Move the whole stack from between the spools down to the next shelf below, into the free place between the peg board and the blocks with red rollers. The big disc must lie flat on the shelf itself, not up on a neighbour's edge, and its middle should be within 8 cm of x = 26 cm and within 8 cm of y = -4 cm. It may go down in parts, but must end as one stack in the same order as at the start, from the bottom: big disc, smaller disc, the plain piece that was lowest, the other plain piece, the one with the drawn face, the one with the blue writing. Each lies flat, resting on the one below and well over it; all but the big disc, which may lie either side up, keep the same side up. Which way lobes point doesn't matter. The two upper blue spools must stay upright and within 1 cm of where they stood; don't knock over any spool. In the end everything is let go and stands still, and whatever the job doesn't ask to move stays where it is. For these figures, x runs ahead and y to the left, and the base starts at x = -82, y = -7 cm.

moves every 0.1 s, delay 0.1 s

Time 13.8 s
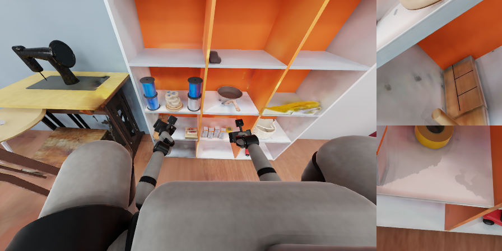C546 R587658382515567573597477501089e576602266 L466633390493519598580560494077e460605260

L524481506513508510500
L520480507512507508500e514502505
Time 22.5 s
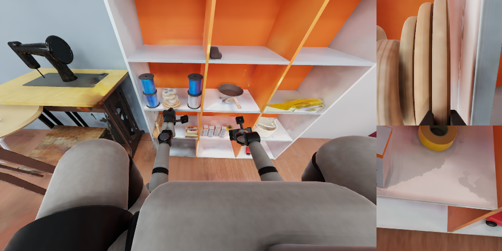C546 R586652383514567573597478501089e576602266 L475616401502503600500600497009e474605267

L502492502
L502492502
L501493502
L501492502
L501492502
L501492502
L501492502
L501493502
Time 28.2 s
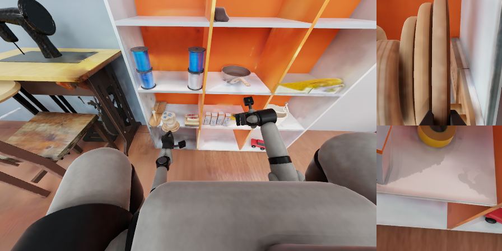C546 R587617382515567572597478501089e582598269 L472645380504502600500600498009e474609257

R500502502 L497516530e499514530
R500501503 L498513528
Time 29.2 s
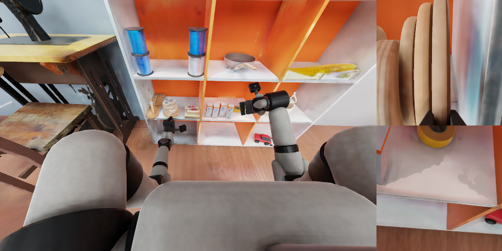C546 R587599382515568572597478501089e584593276 L473635402505501600500600499009e473600278

R500498502 L497513500
L497511500
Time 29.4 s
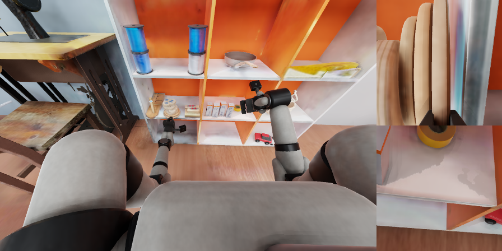C546 R587597382515567573597477501089e584593277 L473636402505501600500600499009e473600278

R500498502 L497511500
R500498502 L496510501
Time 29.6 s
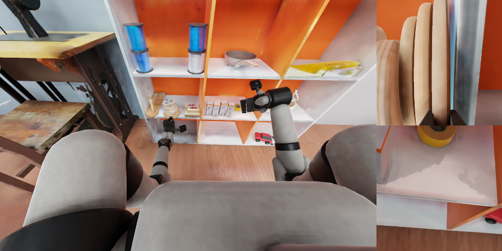C546 R587596382515567572597477501089e584592277 L473636402505501600500600499009e474600278

R501498502 L496512501
L496513501
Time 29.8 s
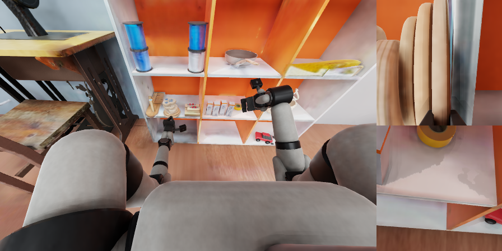C546 R587594382515567572597477501089e584592278 L473634403505500600500600500009e474600278

R500498502 L497515500
L497515499
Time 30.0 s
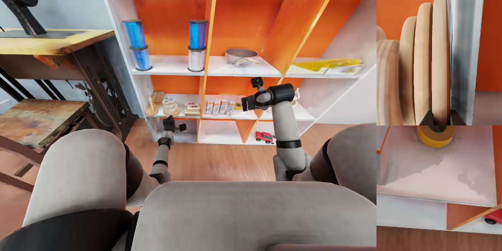C546 R587593382515567572597478501089e584591279 L473633403505499600500600501009e474600279

R500498502 L496515498498498500523
L496514497497498500523
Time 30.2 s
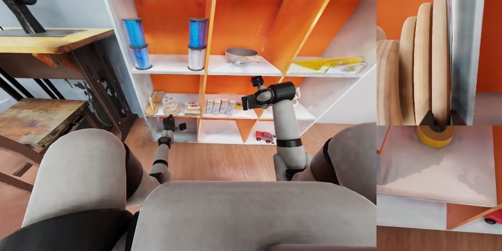C546 R587591382515567572597477501089e585591279 L473632404505498600500600502011e474599279

R500498501 L496513497497499500518
R500498501 L496514497497499501500
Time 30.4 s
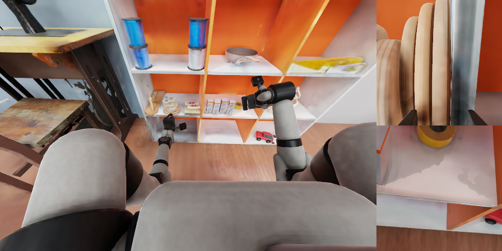C546 R587591382515567572597477501089e585591279 L473632404505498600500600502029e474599279

R500498501 L496514497497499501500
L496514497497499500500
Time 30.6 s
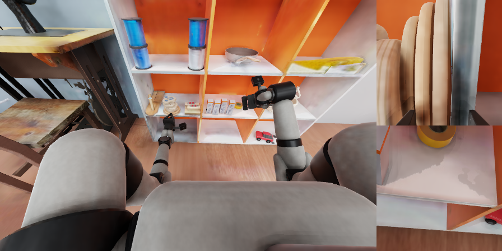C546 R587591382515567573597478501089e585591279 L473632404505498600500600502030e474599279

L496514496497499500500
L496514496497499500500
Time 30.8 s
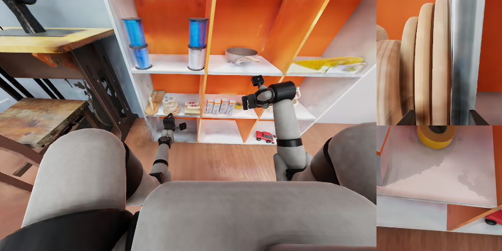C546 R587591382515567573597478501089e585591279 L473632404505498600500600502030e474599279

L496514496497499500500
L496514496497499500500
L496513497497499500500
L496513497497499500500
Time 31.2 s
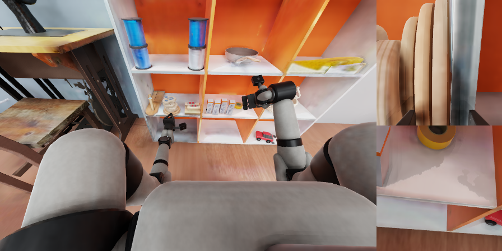C546 R587591382515567573597478501089e585590279 L473632404505498600500600502030e474599279

L498512497
L498511497
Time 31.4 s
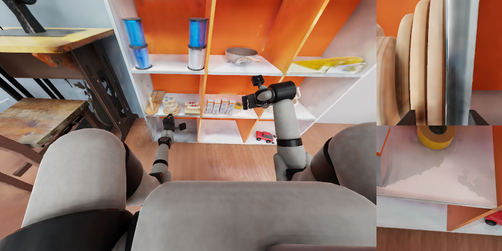C546 R587591382515567573597478501089e585590279 L472632404505498600500600502030e474599279

L498511497
L498511497
L498510498
L498510497
L498509498
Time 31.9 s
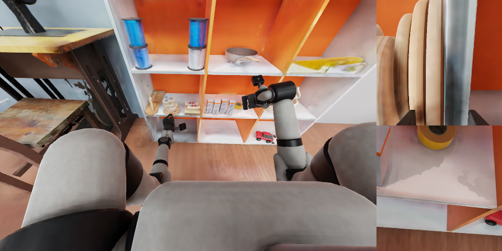C546 R587591382515567573597478501089e585590279 L472633404505498600500600502030e474599279

L498508498
L499508498
L499508498
L498507499
L498507499
L499508498
L499508498
L499508498
L498507499
L498507499
L498508498
L498509498
L499508498
L498509496
L498509494
L498509491
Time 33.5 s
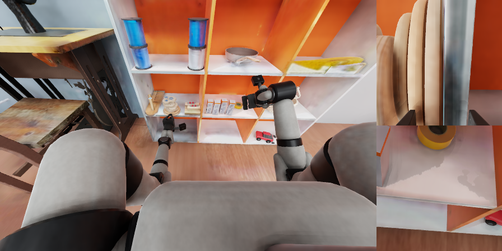C546 R587591382515567573597478501089e585590279 L472633404504499600500600501030e474600279

L499508488
L499509485
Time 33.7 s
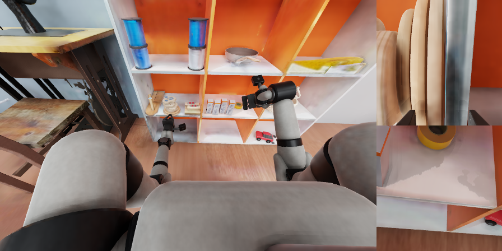C546 R587591382515567573597478501089e585590279 L472632403504498600500600502030e474600278

L500511483497500500500
L501508479497501500507
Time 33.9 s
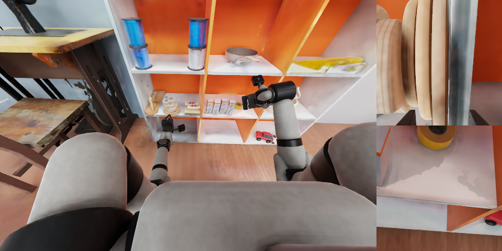C546 R587591382515567573597478501089e585590279 L470632400503497600499600503030e474603274

L501505476497501500507
L501503473497500500524
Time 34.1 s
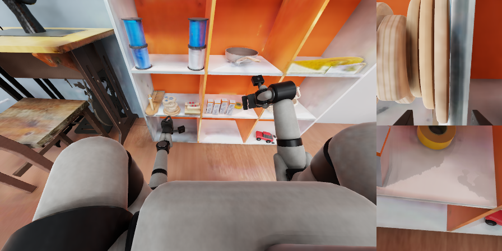C546 R587591382515567573597478501089e585590279 L470631396503498600499600502034e474605269

L503504474497501499521
L502504477497501499512
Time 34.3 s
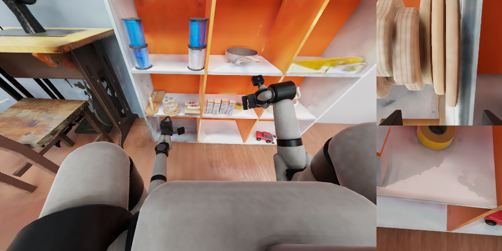C546 R587591382515567573597478501089e585590279 L470629392503498600499600502050e475607263

L501504481497501500500
L503505489
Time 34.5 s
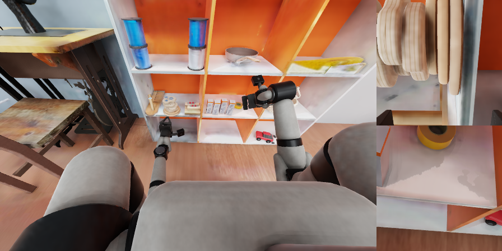C546 R587591382515567573597478501089e585590279 L470629388503498600499600502056e475609258

L504506491497501499513
L503505491497501499513
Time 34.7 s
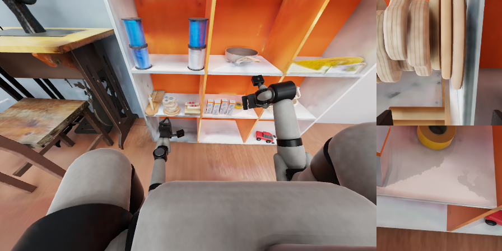C546 R587591382515567573597478501089e585590279 L470628386503498600499600502059e475609255

L503505490498501500508
L503507490
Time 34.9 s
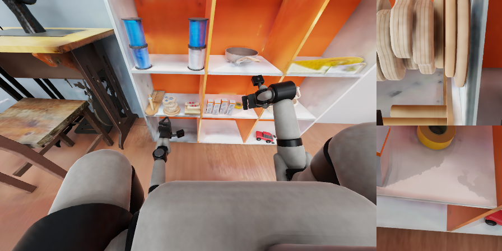C546 R587591382515567573597478501089e585590279 L470627385503498600499600502068e475609254

L503506490
L503505491
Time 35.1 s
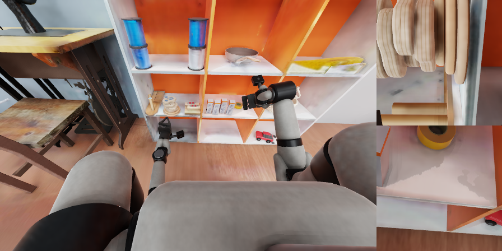C546 R587591382515567573597478501089e585590279 L469627383503498600499600502069e475610252

L503505492
L504507495
